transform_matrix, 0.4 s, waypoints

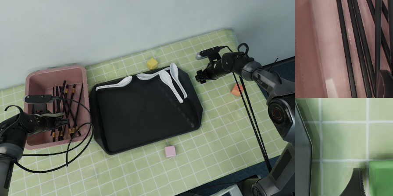R 449 -355 20, 31 1 -95, 2 -100 0, 61. L 464 263 60, 36 -12 -93, -34 -94 -1, 4. Camera 154 21 758, 36 -13 -92, -35 -94 0
right matrix: 0.950 0.020 0.311 0.449 0.019 -1.000 0.009 -0.355 0.311 -0.003 -0.950 0.020; gripper: 0.061
left matrix: 0.872 -0.336 0.357 0.464 -0.314 -0.942 -0.119 0.263 0.376 -0.008 -0.927 0.060; gripper: 0.004

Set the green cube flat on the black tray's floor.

right matrix: 0.949 0.028 0.314 0.449 0.023 -1.000 0.017 -0.350 0.314 -0.009 -0.949 0.019; gripper: 0.000
left matrix: 0.886 -0.342 0.314 0.458 -0.321 -0.940 -0.118 0.258 0.335 0.004 -0.942 0.048; gripper: 0.030
